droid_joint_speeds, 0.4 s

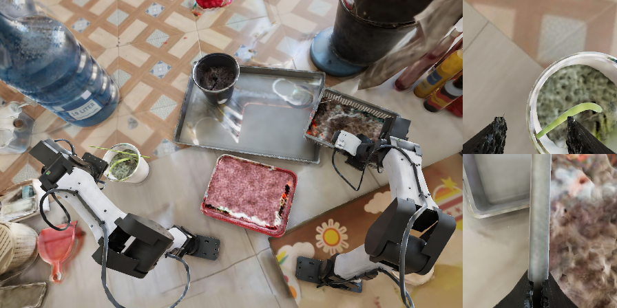R joints -11 106 74 -43 -27 -85, 396 -232 80, 31 40 -86, 94 -29 20, 6. L joints 63 85 77 -57 1 -12, 159 539 186, 21 36 -91, 95 -28 10, 44. Camera 51 19 891, 32 14 -94, 19 -98 -9

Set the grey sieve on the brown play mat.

[-0.35, 0.11, 0.06, -0.02, -0.04, -0.17, 1.00, 0.00, 0.00, 0.00, 0.00, 0.00, 0.00, 0.54]
